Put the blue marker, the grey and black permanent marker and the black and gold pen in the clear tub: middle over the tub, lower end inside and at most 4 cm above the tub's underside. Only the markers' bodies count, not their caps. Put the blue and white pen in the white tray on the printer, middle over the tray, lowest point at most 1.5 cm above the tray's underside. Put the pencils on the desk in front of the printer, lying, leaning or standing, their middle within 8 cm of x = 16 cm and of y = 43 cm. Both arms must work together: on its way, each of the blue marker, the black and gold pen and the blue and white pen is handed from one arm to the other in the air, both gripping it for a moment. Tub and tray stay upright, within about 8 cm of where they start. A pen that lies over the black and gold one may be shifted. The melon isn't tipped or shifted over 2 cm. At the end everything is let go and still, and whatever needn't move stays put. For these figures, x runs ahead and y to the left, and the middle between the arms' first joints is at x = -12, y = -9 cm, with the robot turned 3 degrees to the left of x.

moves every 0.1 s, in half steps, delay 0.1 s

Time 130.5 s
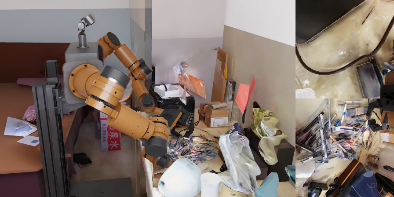C520 R552688671550574545419559494024e516651571 L570738722504599512598494521025e485650789

hold
L500496500502500498500
L500492500504500497500
L499494496505498495500
L501498494507496493500
L499502494504498497500
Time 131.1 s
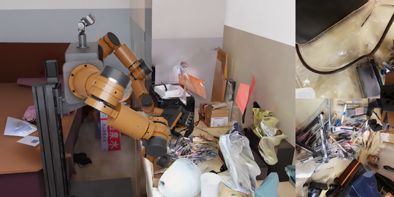C520 R552688671550574545419559494024e516651571 L570737722506599515597491521025e485651789

L499504496502500498500
hold
L500502500
hold
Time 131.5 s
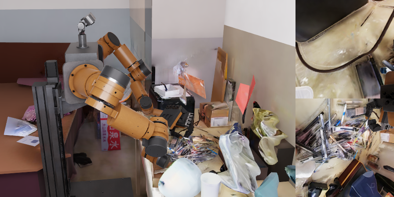C520 R552688671550574545419559494024e516651571 L570738721508598518597488521025e484651785

hold
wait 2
L500500500500500500493
L500500500500500500493
L500500500500500500492
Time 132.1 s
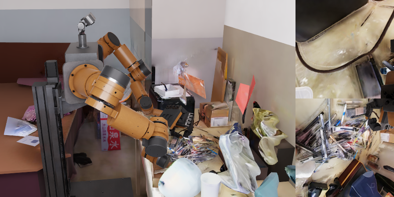C520 R552688671550574545419559494024e516651571 L570738722508598518597488522018e484651785

L500500500500500500494
hold
hold
hold
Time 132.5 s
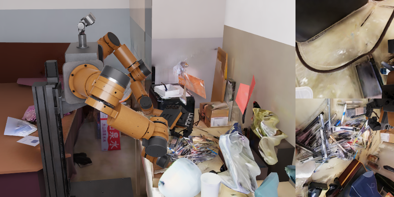C520 R552688671550574545419559494024e516651571 L570738722508598518597488522011e484651785

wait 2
L500502500
hold
L500502500
hold
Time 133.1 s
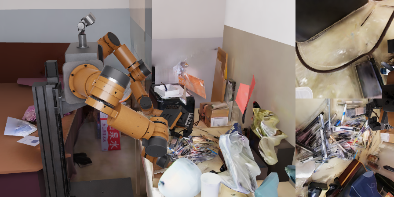C520 R552688671550574545419559494024e516651571 L570738722508598518597488522011e483651785

hold
hold
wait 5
L500500500500500500495
L500500500500500500495
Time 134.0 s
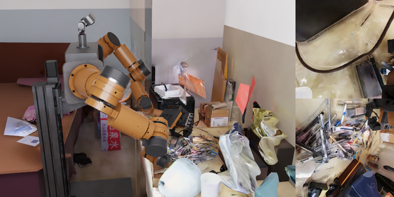C520 R552688671550574545419559494024e516651571 L570738722508598518597488522007e483651784

L500500500500500500496
hold
hold
hold
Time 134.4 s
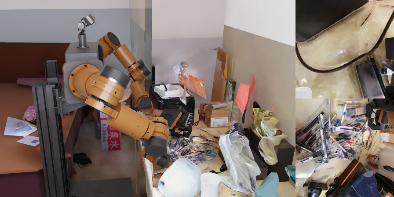C520 R552688671550574545419559494024e516651571 L570738722508598518597488522000e483651784

hold
hold
L498498500
hold
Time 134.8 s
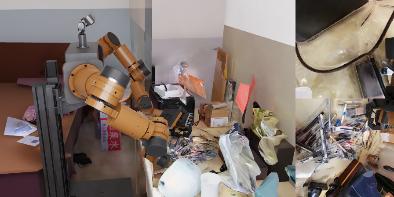C520 R552688671550574545419559494024e516651571 L570738721508598518597488521000e483651785

L500498500
L500496500
L500494500
L500492502
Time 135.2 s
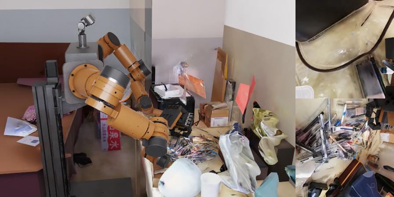C520 R552688671550574545419559494024e516651571 L570737721508598518597488521000e484651786

L500490502
L500488500
L500494500
hold
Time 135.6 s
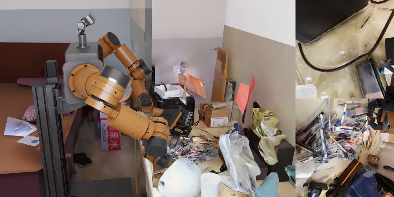C520 R552688671550574545419559494024e516651571 L569735721508598518597488522000e485651788

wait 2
L500496500502498498522
L500494500506496497522
L501496496507496495510
L503500496507496495500
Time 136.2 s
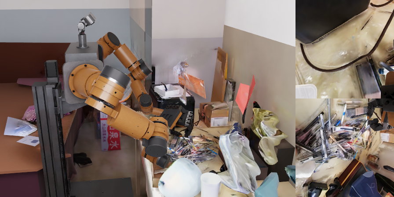C520 R552688671550574545419559494024e516651571 L570735722510597521596485523024e484651786

L500504498506496497500
L500506498506496497500
L500508498
L498508498
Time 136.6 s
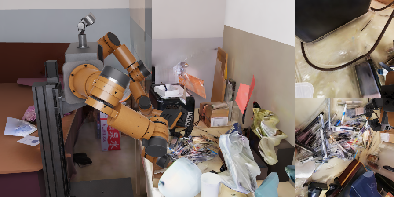C520 R552688671550574545419559494024e516651571 L570736721512596526595481525023e482651780

L498508500
L500506500
hold
L500502500
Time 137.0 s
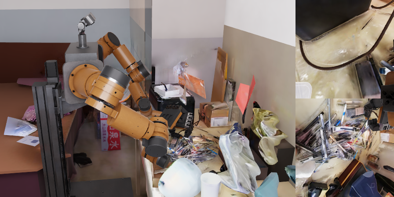C520 R552688671550574545419559494024e516651571 L570737721512596526595481525023e481652778

hold
Le494508503
Le494508503
hold
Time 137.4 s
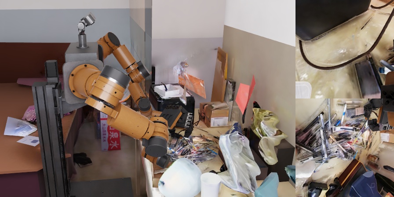C520 R552688671550574545419559494024e516651571 L570737721512596526595481525023e480652778

hold
hold
L500500500500500500493
L500502500500500500493
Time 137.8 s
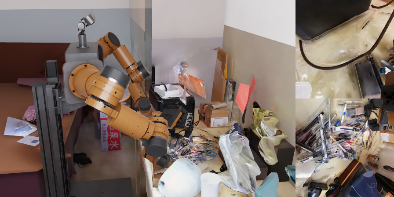C520 R552688671550574545419559494024e516651571 L570737721512596526595481525020e480652778

L500502500500500500494
L498502498500500500495
L500502498
L500502500
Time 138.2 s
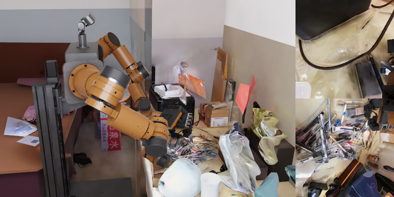C520 R552688671550574545419559494024e516651571 L570738721512596526595481525009e480652777

hold
L500502500
hold
hold
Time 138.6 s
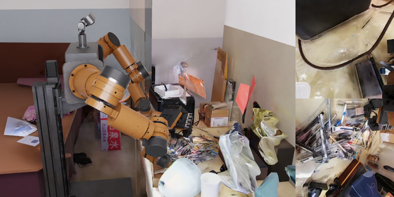C520 R552688671550574545419559494024e516651571 L570738721512596526595481525009e479652777

hold
hold
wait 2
L500498500500504500500
L500498498500506500500
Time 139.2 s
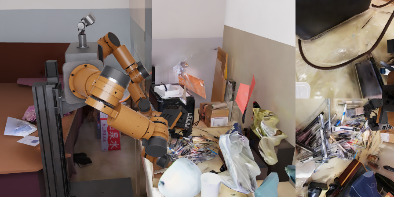C520 R552688671550574545419559494024e516651571 L570738721512596526595481524009e479652777

L500498502500506500500
L500498502500506500500
L499500508
L497498510500504500500
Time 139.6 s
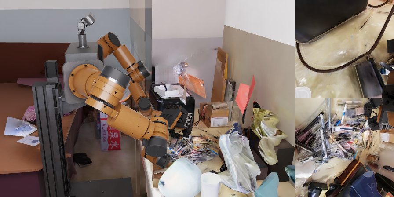C520 R552688671550574545419559494024e516651571 L570738721513596526596481520009e481653782

L496498512
L498500514
L499500510
L497500508
